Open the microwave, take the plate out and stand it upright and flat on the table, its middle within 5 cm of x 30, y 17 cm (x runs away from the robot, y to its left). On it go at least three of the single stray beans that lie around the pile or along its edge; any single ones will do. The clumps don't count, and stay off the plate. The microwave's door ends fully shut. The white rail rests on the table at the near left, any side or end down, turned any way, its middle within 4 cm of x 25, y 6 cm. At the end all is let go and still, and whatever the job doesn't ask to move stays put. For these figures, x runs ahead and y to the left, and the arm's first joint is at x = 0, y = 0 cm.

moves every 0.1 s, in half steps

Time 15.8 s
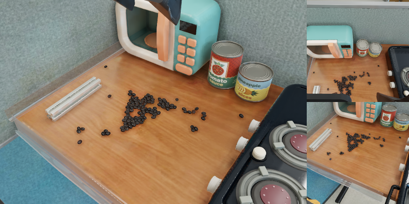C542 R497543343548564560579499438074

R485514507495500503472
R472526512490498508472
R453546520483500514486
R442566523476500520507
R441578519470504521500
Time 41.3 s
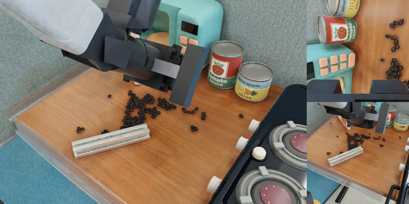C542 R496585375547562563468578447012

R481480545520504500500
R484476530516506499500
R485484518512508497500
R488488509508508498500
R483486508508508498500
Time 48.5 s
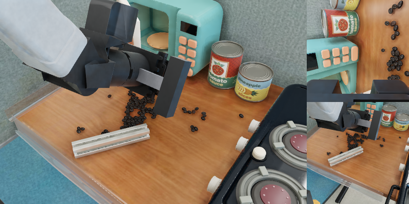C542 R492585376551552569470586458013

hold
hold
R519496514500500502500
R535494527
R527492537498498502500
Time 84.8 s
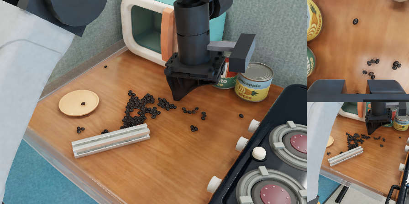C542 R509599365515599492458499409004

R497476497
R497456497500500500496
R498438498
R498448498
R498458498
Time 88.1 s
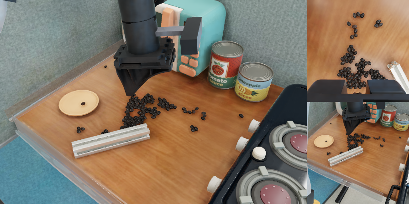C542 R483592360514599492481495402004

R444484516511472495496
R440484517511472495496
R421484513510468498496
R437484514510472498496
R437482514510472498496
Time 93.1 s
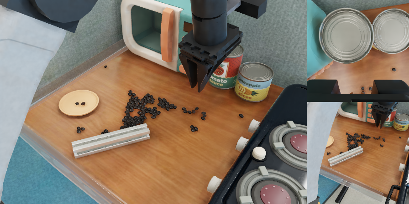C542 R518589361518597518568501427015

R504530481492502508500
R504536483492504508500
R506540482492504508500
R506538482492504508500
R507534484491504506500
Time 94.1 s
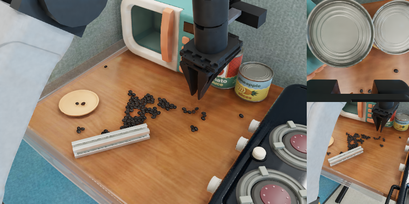C542 R518594360516598515568500427015

R504512491
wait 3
R499506496498500500500
R499514494497502503500
R498524490495502505500
R497532488493502506500
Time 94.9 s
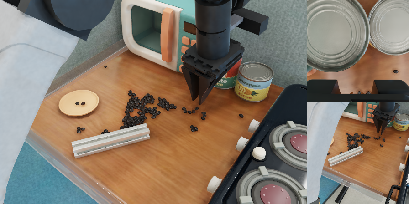C542 R519596359514598513568500426015

R497534486493502506500
R495530489493502506500
R495528489493502506500
R494528489493502506500
R496524491495502505500
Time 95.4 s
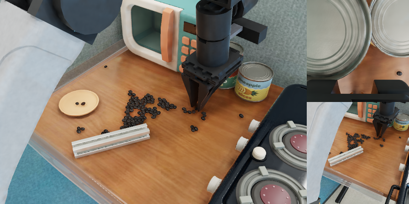C542 R518599358513599511567500426015

R496524491495500505500
R496524491495500505500
R496522491495502505500
R496522491495502505486
R496522491495502505486
R491522496497500507500
R491522496495500505500
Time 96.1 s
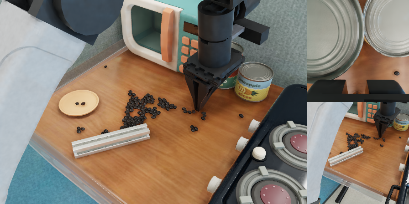C542 R519599357513599511567499426004

R491522496495500505500
R491500498497500503497
R493476497498500502497
R493456497500498500497
R494436499
R497438503
R501446504
R498460500
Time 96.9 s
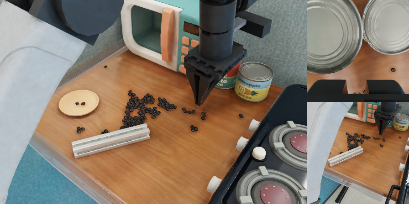C542 R519595357512599510567499426004

R494466499
R496466501
R498466502
R501466504
R503468505505500495497
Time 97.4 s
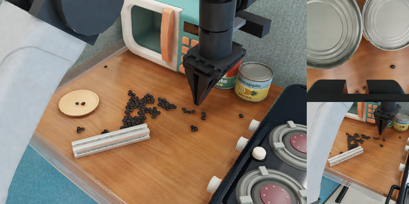C542 R518594356511599509567499426004

R503474505505500495497
R503478503505500495497
R503482503
R502490502
hold
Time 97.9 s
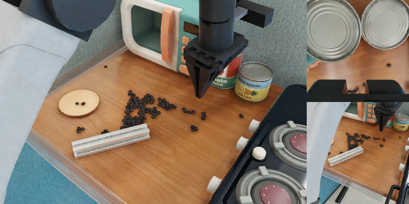C542 R519590357513598511567499426004

R500506498
R500508498
R500508498
R500508498
R500508498
R500508498
R500508500
R500506502
R502504502
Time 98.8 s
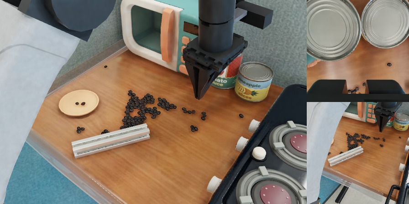C542 R518591356513599511567499426004

R502504502
hold
hold
hold
hold
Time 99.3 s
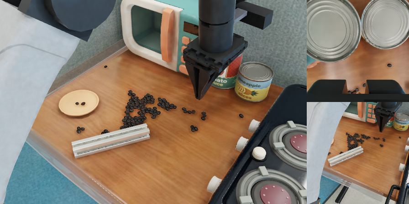C542 R519591357513599511567499426004

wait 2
R480498482
R457494464
R434486453
R432472462
R433468476509500494497
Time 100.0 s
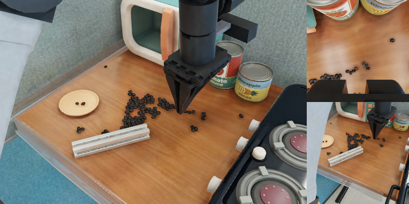C542 R508591347510599508568499426004

R456476495509500494497
R449486509507502496497
R441494519505502497497
R416496516
R437492514
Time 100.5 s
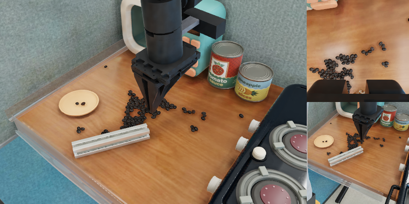C542 R494590346510599510570500428004

R444490525503506497497
R446492534503508495497
R432496537501508496497
R443496529501506496497
R443496529502506498497
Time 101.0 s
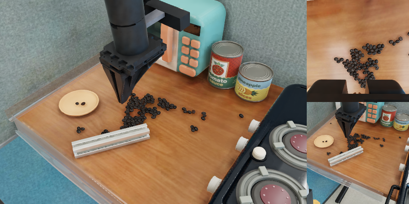C542 R481589353510599511570501429004

R445494530501510496497
R434496537501508496497
R447496530501506496497
R443496531502506498497
R444496533502510498497
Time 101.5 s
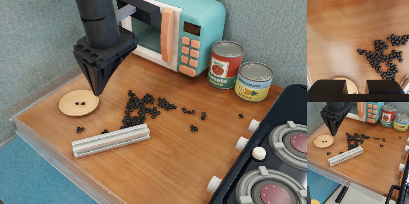C542 R469589358510599512570501429004

R439496538499510496497
R441504538499508496497
R450514535499506496497
R476528524497508497497
R494540518497508497497
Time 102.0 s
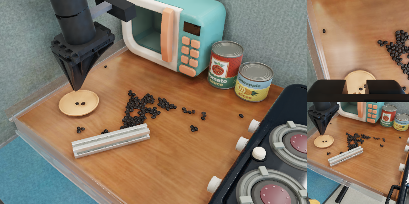C542 R459590363511599513569502428004

R503534516497508497497
R504528509497506497497
R503524503495504497514
R502522500493502497511
R502522498493502497510
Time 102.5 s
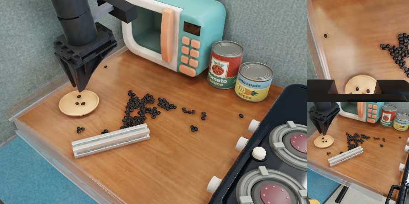C542 R459591364512598514568503427015

R502522498493502497500
R500520498494502499500
R500512498
R498504500
hold
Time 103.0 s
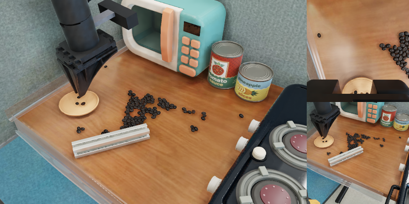C542 R459594364512599511567500426014

R498478500
R500460500
R505438495
R508416488
R515400474502500500531
R522388458500500500531
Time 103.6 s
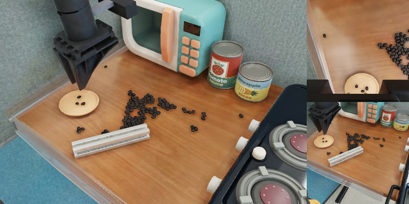C542 R459588364512599511567500426037

R522386452502498500518
R527394453
R520422459
R511446467
R505462476
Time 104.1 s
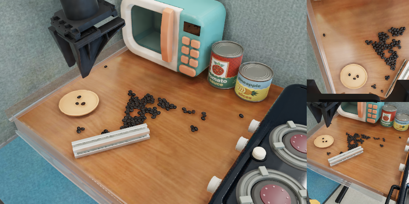C542 R462577359513599511567500426045

R504464483
R505464487
R504466489
R503474493
R500486498
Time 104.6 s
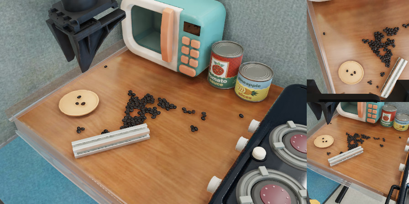C542 R463573357513598512568500427045

hold
R498506500
R498506502
R498506502
R498506502
R498506502
R498506502
R498506502
R498506502
R500506502
R500506502
R500506502
R500506502
R500506502
R500506502
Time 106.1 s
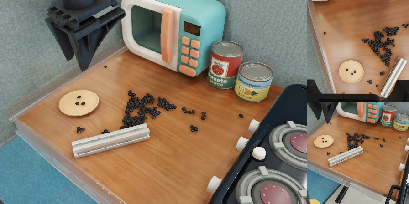C542 R463572357513598512568500427045

R500504502
hold
hold
hold
hold
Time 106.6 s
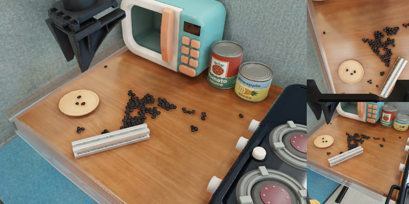C542 R463573357513599511568500427045

done
